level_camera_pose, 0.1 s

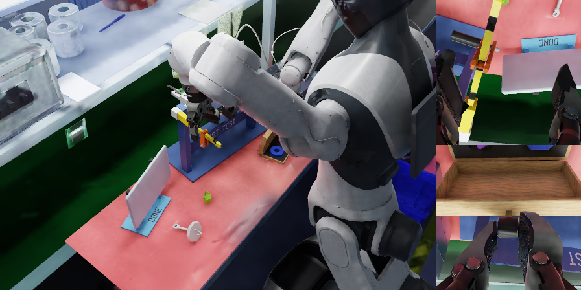R 216 1007 1177, -17 98 10, -50 0 -86, 18. L -42 803 892, 12 99 -9, -46 -3 -89, 80. Camera 1140, 0 69 72, 100 0 0
R554752544483598510450500414018 L489701473512599491454497411080

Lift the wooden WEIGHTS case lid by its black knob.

R551752546479597512449500414012 L489701471512599491461497408080
